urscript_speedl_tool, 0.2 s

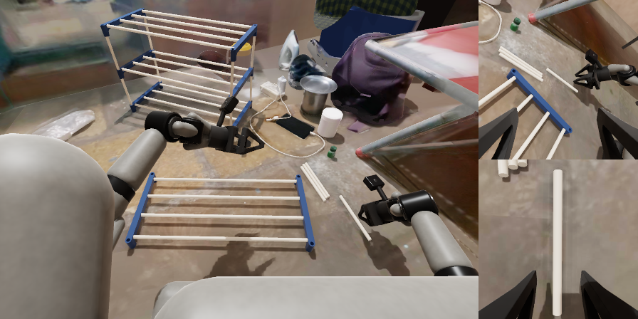R 421 679 407, -11 91 41, 97 0 25, 39. L 42 440 485, 88 41 22, 44 -58 -68, 70. Base. Camera 747, 0 72 69, 100 -1 0

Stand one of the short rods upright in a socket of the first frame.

speedl(in_tool([-0.040, 0.013, 0.075, 0.00, -0.03, 0.00]), a=5) # right
rq_move(148) # right
speedl(in_tool([0.003, 0.000, 0.000, 0.00, 0.01, 0.01]), a=5) # left
rq_move(52) # left
set_base([0.000, 0.000, 0.00])
